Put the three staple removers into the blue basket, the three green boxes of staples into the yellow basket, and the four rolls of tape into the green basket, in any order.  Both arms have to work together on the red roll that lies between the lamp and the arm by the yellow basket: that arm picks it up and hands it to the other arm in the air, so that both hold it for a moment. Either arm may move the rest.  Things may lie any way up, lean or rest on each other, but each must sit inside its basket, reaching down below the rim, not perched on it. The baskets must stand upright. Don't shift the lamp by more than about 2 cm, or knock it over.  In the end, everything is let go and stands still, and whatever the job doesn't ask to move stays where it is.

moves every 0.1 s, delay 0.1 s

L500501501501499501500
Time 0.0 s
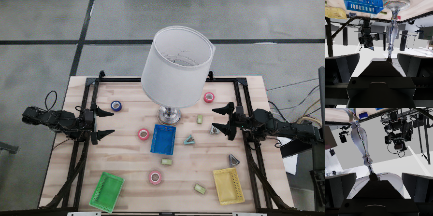C566 R559717334402495520482473405080 L446716327597520513486505599079

L502504505503498504500
L503508510505496508500
L504512516506494513500
L504516520507493517500
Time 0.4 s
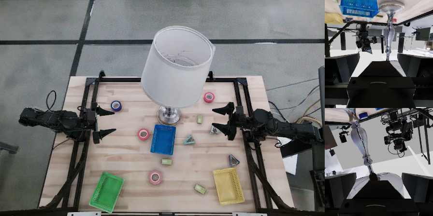C566 R559717334402495520482473405080 L447718330595526518481499598079

L504520526507492520500
L503524529505492523500
L500527534502491525500
L496530536499491526500
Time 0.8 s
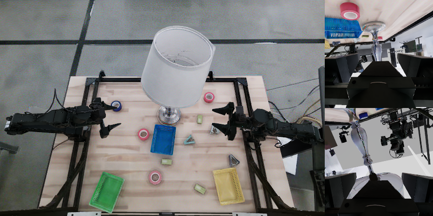C566 R559717334402495520482473405080 L448727340581549532473484595079

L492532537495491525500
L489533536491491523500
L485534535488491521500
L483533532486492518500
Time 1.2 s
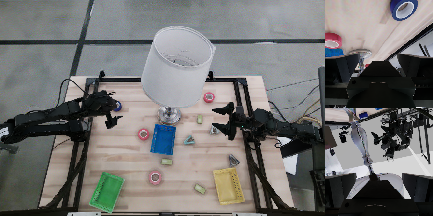C566 R559717334402495520482473405080 L444740355555576535467481592079

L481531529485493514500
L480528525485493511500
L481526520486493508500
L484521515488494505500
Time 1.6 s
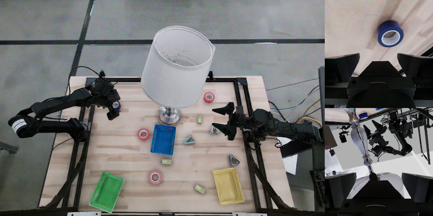C566 R559717334402495520482473405080 L436753366534591522460493591079

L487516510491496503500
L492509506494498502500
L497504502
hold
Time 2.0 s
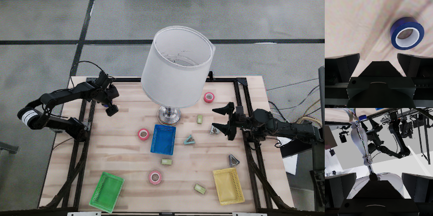C566 R559717334402495520482473405080 L432759370529595514455501589079

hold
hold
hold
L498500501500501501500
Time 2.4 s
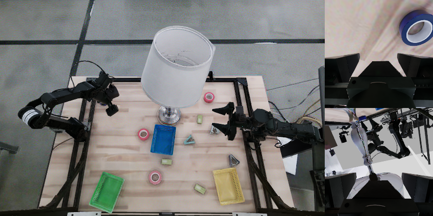C566 R559717334402495520482473405080 L432759370529595513455501589079

L495500503501504503500
L490499507501508507500
L485499510500512510500
L481498513499514512500
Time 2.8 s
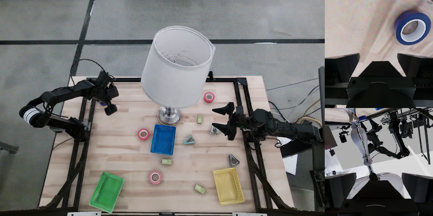C566 R559717334402495520482473405080 L430759372524596511462498592079

L478497513498517513500
L477496513497518513500
L477496512496518512500
L478496510495517510500
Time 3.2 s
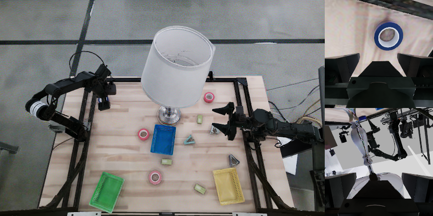C566 R559717334402495520482473405080 L421757377509599504485497599079

L480496508495515508500
L485497506496512506500
L491498504497508504500
L497499501499503502500
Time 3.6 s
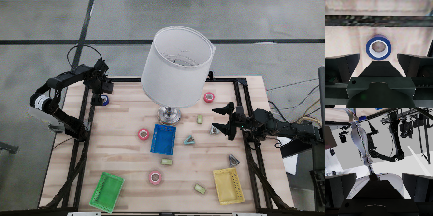C566 R559717334402495520482473405080 L413756380499600497504503600079

hold
hold
hold
hold
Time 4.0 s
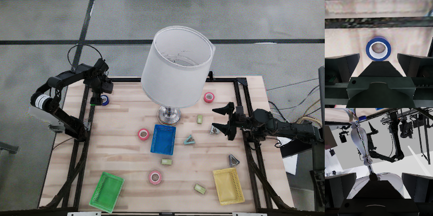C566 R559717334402495520482473405080 L413756380498600497506503600079

L499503500
L499506500
L499510500
L500513500
L500514500
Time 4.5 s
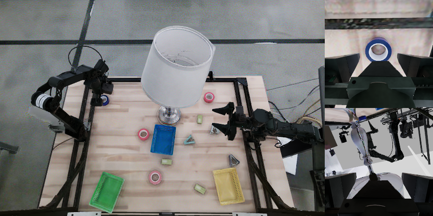C566 R559717334402495520482473405080 L413759380498600497505503600079

L500514501
L499509500
L500506500500500500460
L500507501500500500460
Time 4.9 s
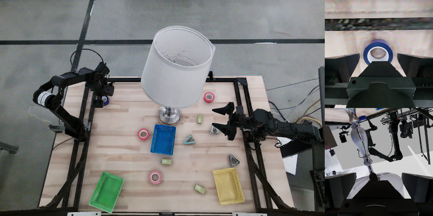C566 R559717334402495520482473405080 L413763380498600497505503600073

L500505500500500500460
L500502500500500500460
L500501500500500500460
L499500499499500500460
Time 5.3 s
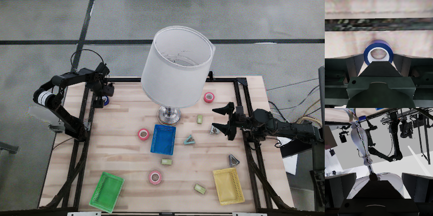C566 R559717334402495520482473405080 L412764380498600497505503600058

L500499499
L500496500
L500492500
L500489500
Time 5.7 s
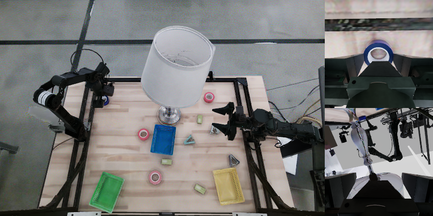C566 R559717334402495520482473405080 L413763380498600496505504600058

L501488498
L501488496
L501489494
L501490493
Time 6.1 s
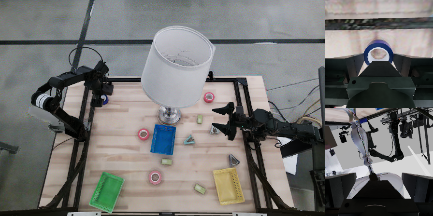C566 R559717334402495520482473405080 L413759379498600496506504600058

L501493494
L501495494
L501497497
hold
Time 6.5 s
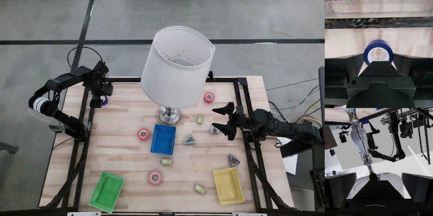C566 R559717334402495520482473405080 L413756376498600496506504600058

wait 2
L501499500
L505499499501502500490
L512498499501504500490
L518497496500505500490
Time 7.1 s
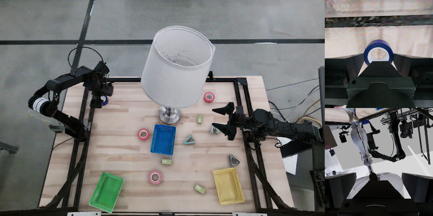C566 R559717334402495520482473405080 L414756376498600497507503600058

L523497494500507500490
L529496490500509499490
L533495487500510499490
L537495483500511500490
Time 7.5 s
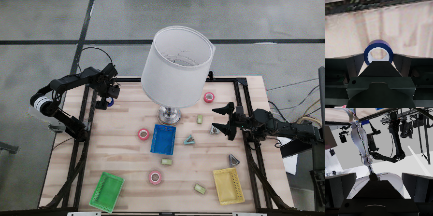C566 R559717334402495520482473405080 L424754373498600498518503598058

L540495478500512500490
L542494472500513500490
L543494465500515500490
L543494459500516500490
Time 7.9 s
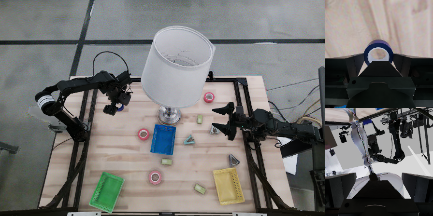C566 R559717334402495520482473405080 L440752363498600499535502594058

L541494452500516500490
L538493446500516500490
L533494440499517500490
L528494435499517500490
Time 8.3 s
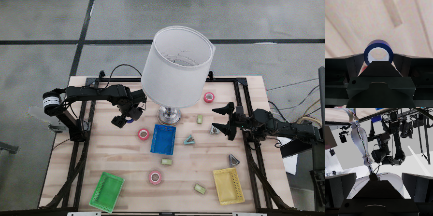C566 R559717334402495520482473405080 L456749344497600499555502583058

L522494430500517500490
L515494427500518500490
L508495425500518500490
L500496426500517500490
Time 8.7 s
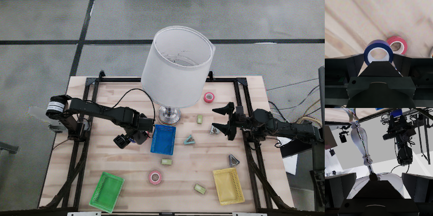C566 R559717334402495520482473405080 L463747316497600500574502567058

L492496426500516500490
L484497427500516501490
L478497431500516501490
L473497435500515500490
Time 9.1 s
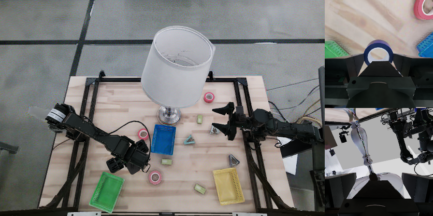C566 R559717334402495520482473405080 L459746287497600501587502549058

L469497441500514500490
L467498447500513500490
L465499453500512501490
L466499460500510501490
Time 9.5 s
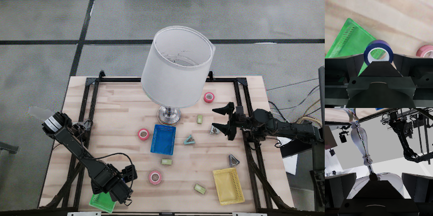C566 R559717334402495520482473405080 L446745264498600502595502531058

L469499467500509501490
L472499474500508500490
L477500480500506500490
L482500485501505500490
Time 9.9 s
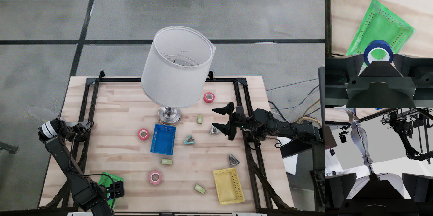C566 R559717334402495520482473405080 L434744252497600502598502519058

L489500492
L496500497
hold
hold
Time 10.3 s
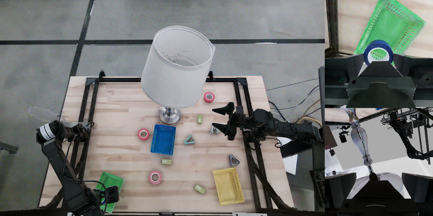C566 R559717334402495520482473405080 L430744249497600503599502516058

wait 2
L499503499
L500505499
L500510500
L500514501
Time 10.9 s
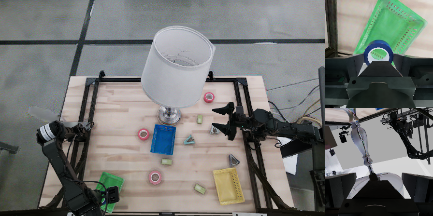C566 R559717334402495520482473405080 L430746249497600503599502516058

L500515501
L500515501
L500515500
L500515500
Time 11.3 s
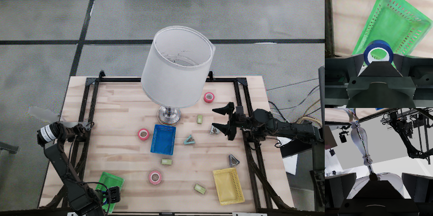C566 R559717334402495520482473405080 L430751249497600503599502516058

L500515500
L500515500
L500513500
L500510500
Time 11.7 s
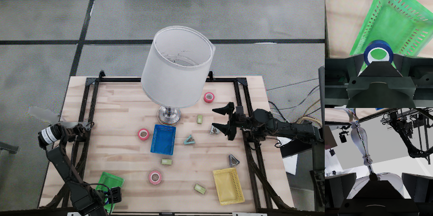C566 R559717334402495520482473405080 L431757249497600503599502516058

L499505500500500501514
L499502501500500501507
L500498501500500500506
L500496501
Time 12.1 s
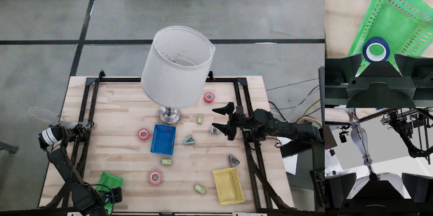C566 R559717334402495520482473405080 L431759249497600503599503516066

L500492500
L499488500
L500486500
L499487500
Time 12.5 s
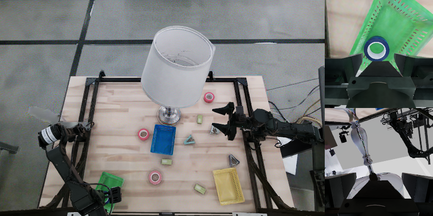C566 R559717334402495520482473405080 L431755249497600503599503516065

L500487500
L499487501
L500487502
L501487502
